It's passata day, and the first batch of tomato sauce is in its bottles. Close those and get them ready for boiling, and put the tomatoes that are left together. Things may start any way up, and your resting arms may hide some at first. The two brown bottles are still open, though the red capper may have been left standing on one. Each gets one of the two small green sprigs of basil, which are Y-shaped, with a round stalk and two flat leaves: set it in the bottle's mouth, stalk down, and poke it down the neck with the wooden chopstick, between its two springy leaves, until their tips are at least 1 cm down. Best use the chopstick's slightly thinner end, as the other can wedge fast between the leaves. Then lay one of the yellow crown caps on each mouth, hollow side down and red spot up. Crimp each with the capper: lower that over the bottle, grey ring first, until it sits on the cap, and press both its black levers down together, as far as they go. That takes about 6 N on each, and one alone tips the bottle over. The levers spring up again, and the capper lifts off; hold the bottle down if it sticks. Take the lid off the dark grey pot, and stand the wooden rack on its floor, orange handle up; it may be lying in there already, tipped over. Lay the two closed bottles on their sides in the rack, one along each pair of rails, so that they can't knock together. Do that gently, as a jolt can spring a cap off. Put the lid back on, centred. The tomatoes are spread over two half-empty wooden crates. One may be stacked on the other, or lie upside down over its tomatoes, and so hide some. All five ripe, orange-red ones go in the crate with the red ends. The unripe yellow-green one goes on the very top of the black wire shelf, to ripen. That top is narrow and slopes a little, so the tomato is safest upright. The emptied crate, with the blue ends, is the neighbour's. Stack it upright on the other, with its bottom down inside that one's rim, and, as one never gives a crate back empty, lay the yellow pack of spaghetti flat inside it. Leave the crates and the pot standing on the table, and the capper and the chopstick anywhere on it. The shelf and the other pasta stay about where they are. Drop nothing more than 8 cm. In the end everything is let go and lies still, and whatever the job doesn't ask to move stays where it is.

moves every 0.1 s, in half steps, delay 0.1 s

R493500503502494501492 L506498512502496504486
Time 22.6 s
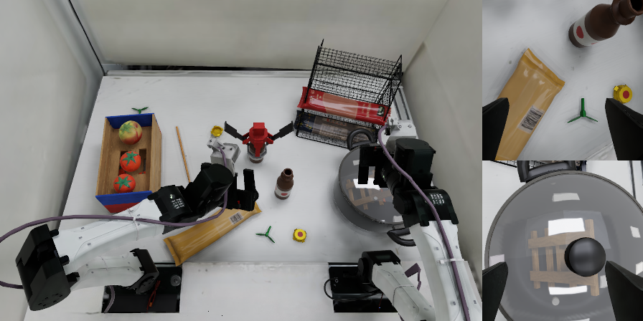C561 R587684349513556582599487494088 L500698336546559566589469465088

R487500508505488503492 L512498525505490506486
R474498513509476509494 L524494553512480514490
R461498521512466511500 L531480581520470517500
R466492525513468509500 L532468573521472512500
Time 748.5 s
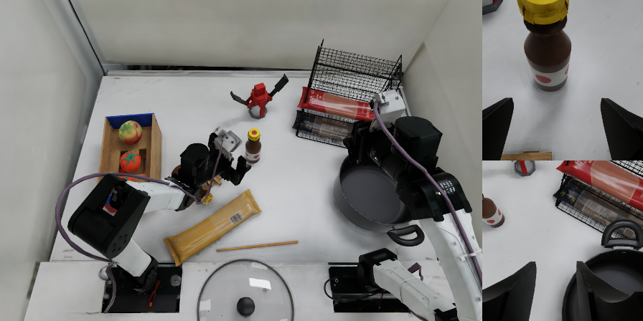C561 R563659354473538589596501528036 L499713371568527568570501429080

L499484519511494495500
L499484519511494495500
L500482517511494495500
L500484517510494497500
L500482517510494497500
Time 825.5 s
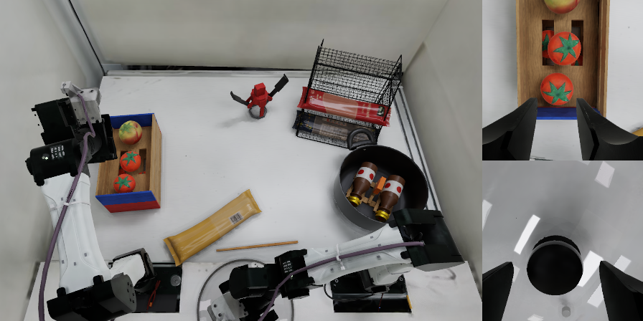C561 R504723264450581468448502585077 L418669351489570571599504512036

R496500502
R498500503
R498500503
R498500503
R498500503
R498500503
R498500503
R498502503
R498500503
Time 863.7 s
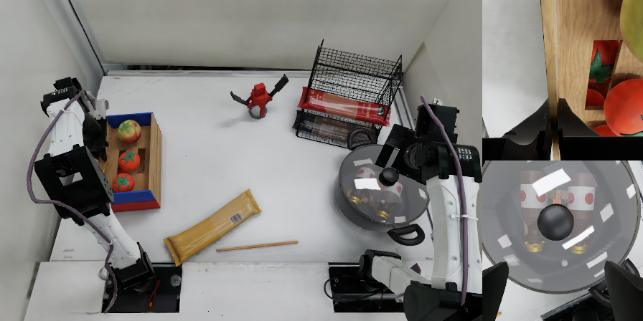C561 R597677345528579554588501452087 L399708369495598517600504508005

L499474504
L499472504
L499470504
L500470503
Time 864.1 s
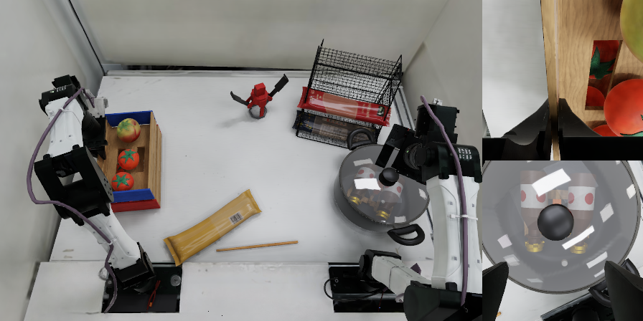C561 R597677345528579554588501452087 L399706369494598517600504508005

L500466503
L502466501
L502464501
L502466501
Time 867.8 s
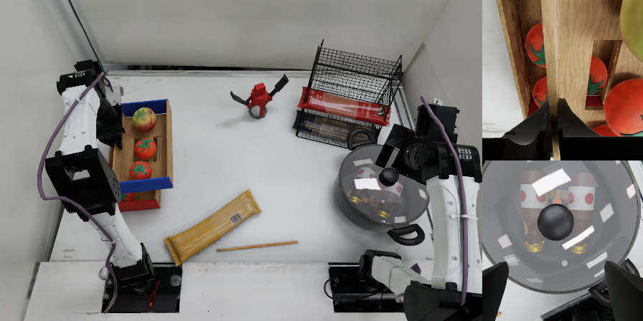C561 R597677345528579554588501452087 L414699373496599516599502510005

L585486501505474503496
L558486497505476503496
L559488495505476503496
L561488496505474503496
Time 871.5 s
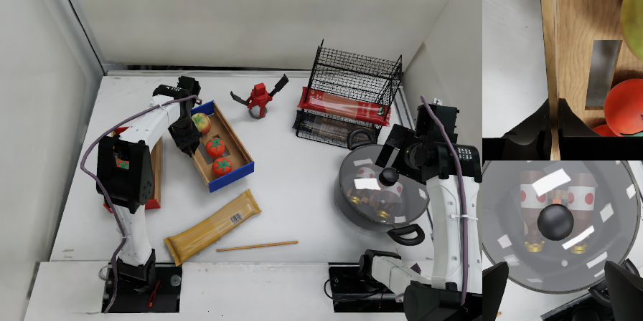C561 R597677345528579554588501452087 L461716377490599513589503546005

L490510508505498503496
L491510506505498503496
L490510508505498503496
L491510506505498503496
L491510506505498503496
L491510506505498503496
L491510506505498503496
L488510506505498503496
L491506506
L493500507
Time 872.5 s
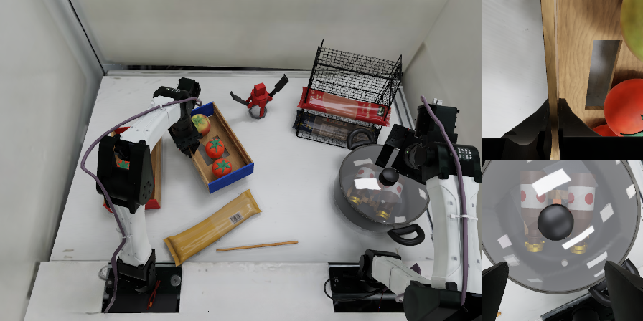C561 R597677345528579554588501452087 L461718377489599513589504546005

L494498508
L495498507
L495498504
L495498504
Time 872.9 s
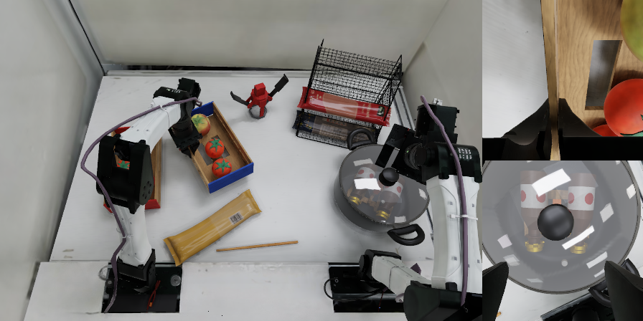C561 R597677345528579554588501452087 L461718378489598514589503546005

L493498503
L495498504
L493498503
L496502502
L496508502
L498514503
L499516504
L499512504
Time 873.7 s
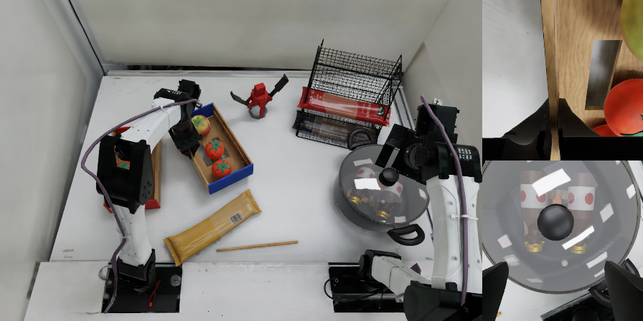C561 R597677345528579554588501452087 L461719377489598514589504546005

L498514506
L498516506
L498518506
L499520504
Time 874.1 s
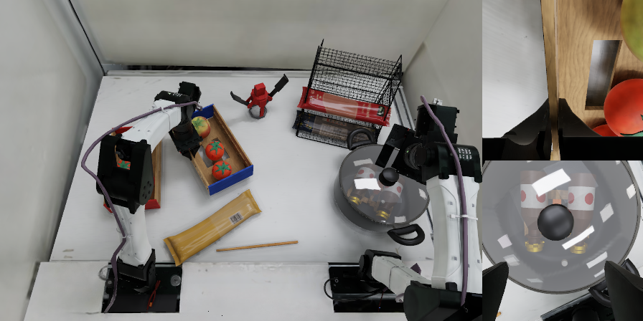C561 R597677345528579554588501452087 L461721377489598514589503546005

L499520504
L498522506
L498522506
L498524506
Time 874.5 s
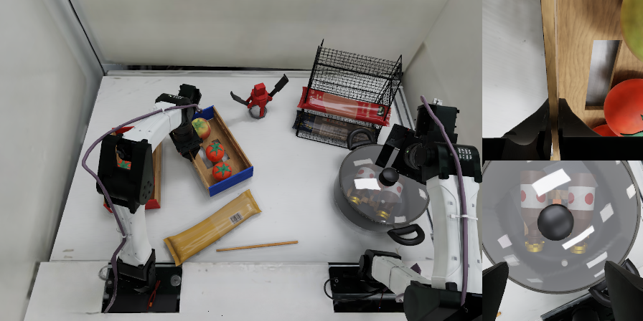C561 R597677345528579554588501452087 L461724377489598514589503546005

L497526505
L497524505
L497522505
L500500500500500500496
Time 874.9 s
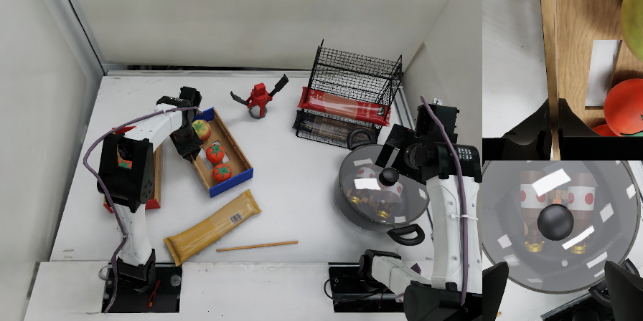C561 R597677345528579554588501452087 L461726377489598514589503546005

hold
L500498500
L498496499
hold
L498496499500500500528
L498496499500500500528
L498498499500500500524
hold
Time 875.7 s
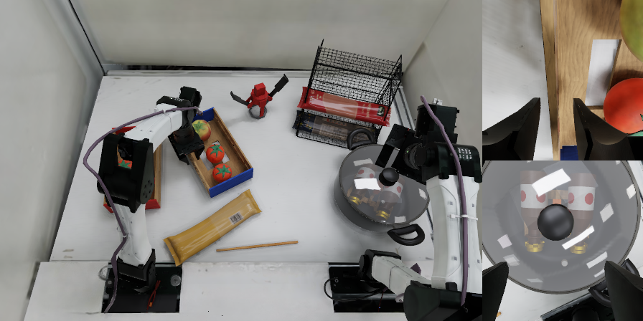C561 R597677345528579554588501452087 L461726377489598514589503546031

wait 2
L497496498
L497486498
L498474496
L498446496
L499420494
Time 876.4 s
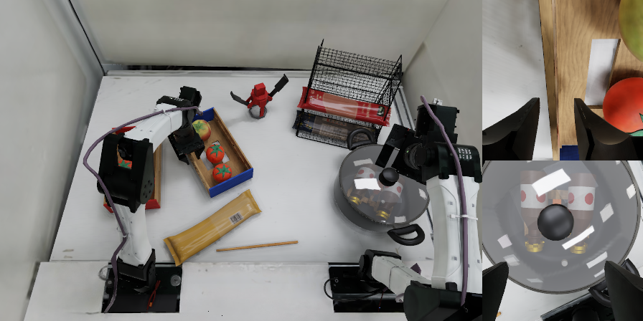C561 R597677345528579554588501452087 L461725377489598514589503546032

L497400493
L496394485
L493410478
L494428474495498504500
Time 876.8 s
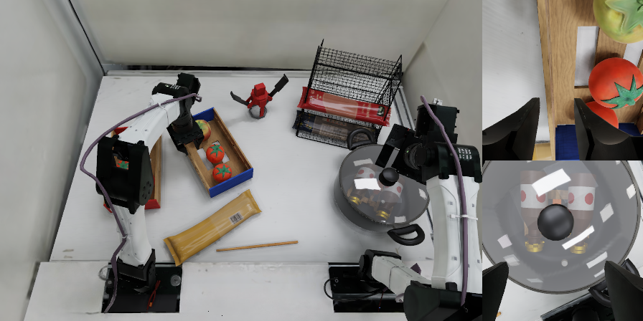C561 R597677345528579554588501452087 L462713380490598517589501546032

L492458473492498504500
L494476477492500504500
L494484481495500504500
L496488485
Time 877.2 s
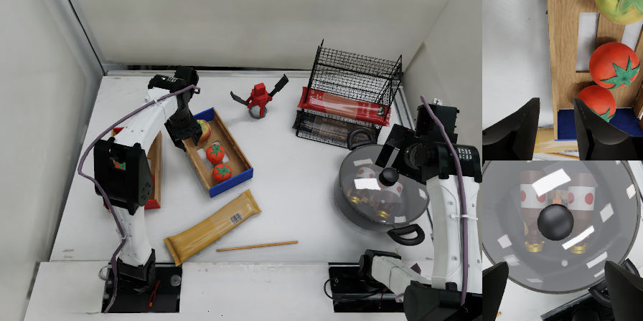C561 R597677345528579554588501452087 L461707378490598515588502547032

L497488490
L499488492
L499488492
L499488492
L499488492
L499488492
L497488493
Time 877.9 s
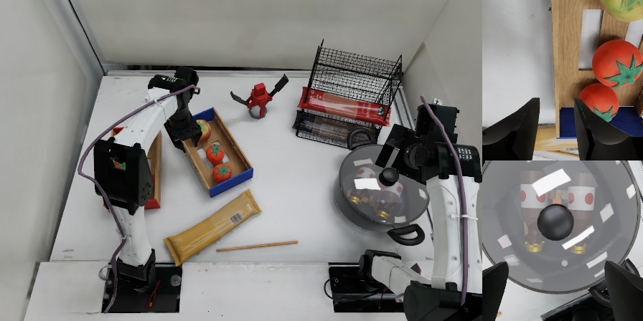C561 R597677345528579554588501452087 L461707377489598514588503547032

L498488496
L498488499
L499492502
L499492502
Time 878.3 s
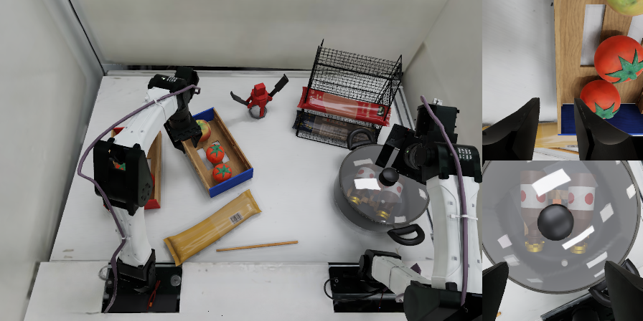C561 R597677345528579554588501452087 L461706376489599513588503547032

L498494503
L498494503
L498494503
L498494503
L498494503
L496496502
L496496502
L496496502
L496496502
L496496502
L505496503503506502540
L513496506503512502540
L531500512506524502538
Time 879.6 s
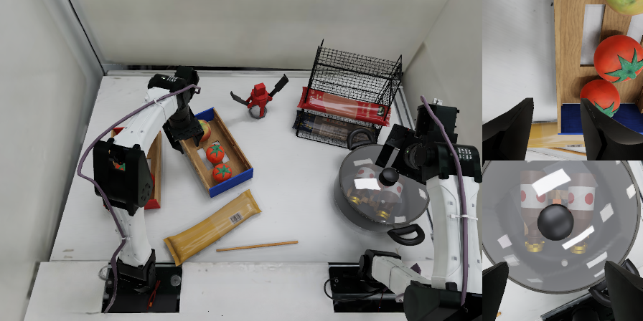C561 R597677345528579554588501452087 L461706376489598514589503546057

L544504514508536503511
L553514518508544503508
L557522523509548504500
L545526527508540503500
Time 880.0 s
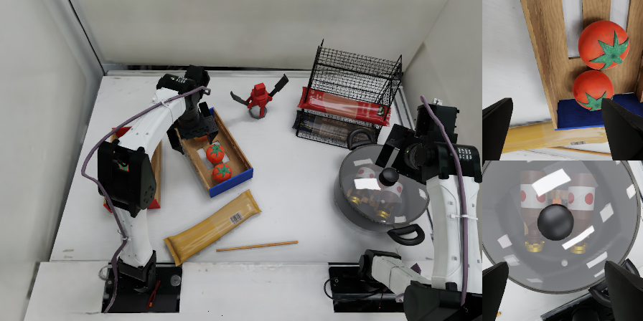C561 R597677345528579554588501452087 L468704376491598519594502533081

L537532528505534503500
L530538526504530505500
L529538525502528504500
L528534522502526504500
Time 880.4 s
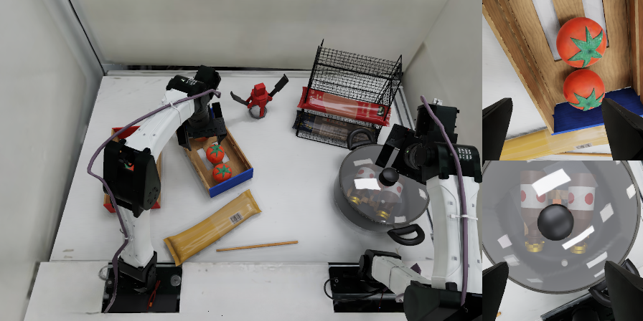C561 R597677345528579554588501452087 L473705378494597524598502518082

L527532521502522504500
L518530520500516503500
L519530518500516503500
L519530518500516503500
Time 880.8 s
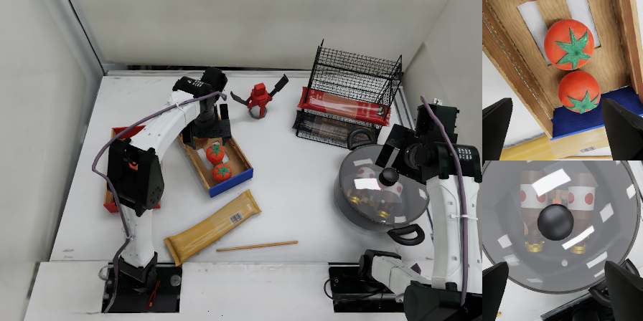C561 R597677345528579554588501452087 L476706379495596526600502510082

L523532519500518503500
L520532517500516503500
L515530518500512503500
L509528516499508502500
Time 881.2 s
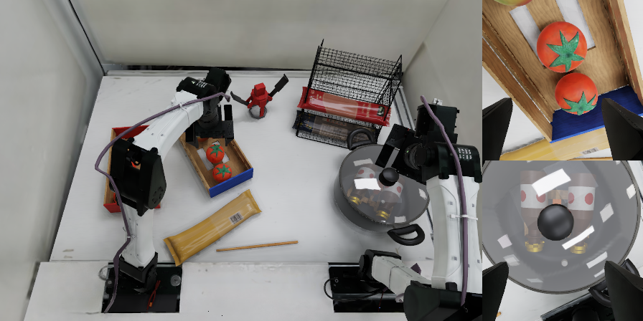C561 R597677345528579554588501452087 L478706379496596527600503504082

L507528515499506502500
L505528513
L505530513
L505528513
L505530513
L505530511
L506530512
L505530511
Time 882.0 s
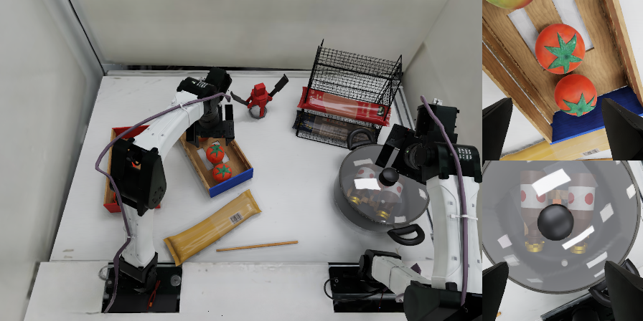C561 R597677345528579554588501452087 L479706380497596528600503503082

L505530511
L505530511
L505530511
L505530511
L505530511
L505530511
L503526510
L503518507
L500508503
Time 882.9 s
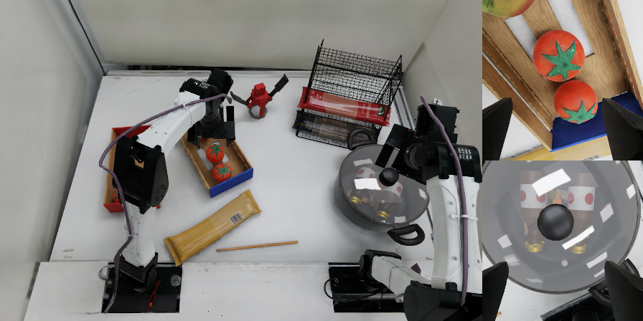C561 R597677345528579554588501452087 L479709381496596527600504501082

hold
hold
hold
hold
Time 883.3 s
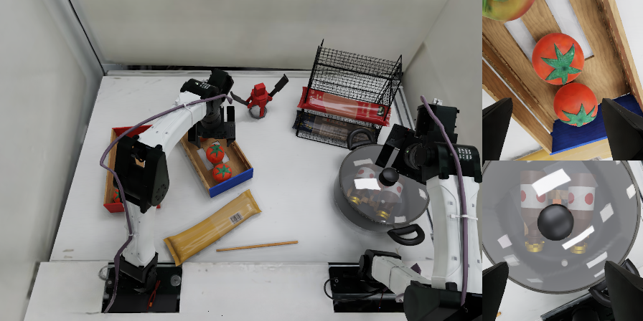C561 R597677345528579554588501452087 L479710382496596528600503501082

L497512500
L493522503
L495544504
L493566503
L497574505
L499574509500498500500
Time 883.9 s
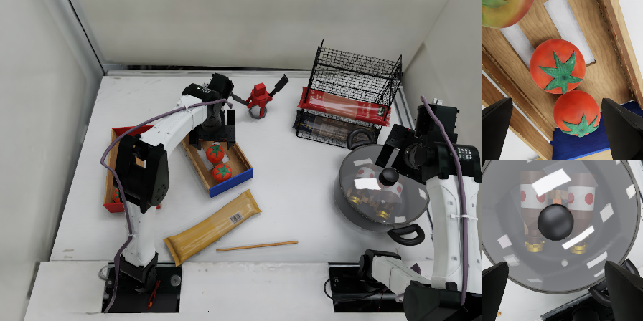C561 R597677345528579554588501452087 L479715382496596527600504500082

L499562512
L499550512
L498540510
L497538508
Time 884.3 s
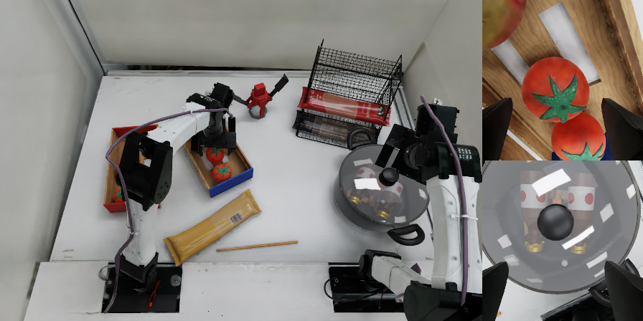C561 R597677345528579554588501452087 L480724382496596527600504500082

L495534504
L493530503
L493522500
L491516499
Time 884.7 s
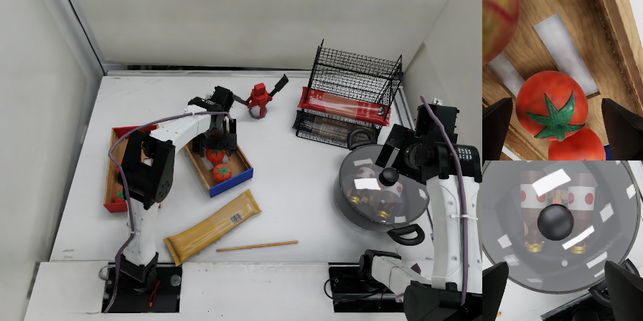C561 R597677345528579554588501452087 L480727383497596529600503500082

L491512496
L491512496
L489512495
L489512495
L489512495496498502495
L489512495496498502495
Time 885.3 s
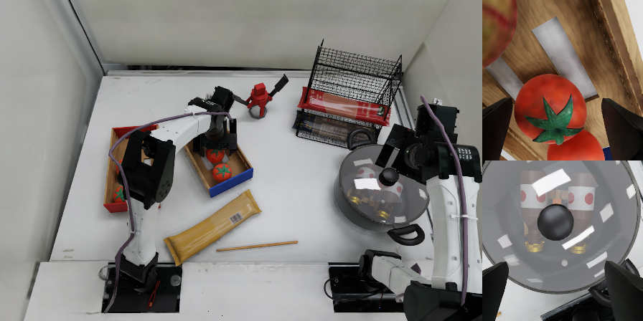C561 R597677345528579554588501452087 L481727384497596529600503500081

L489512495496498502490
L489512495496498502490
L489512495496498502490
L489510495496498502490
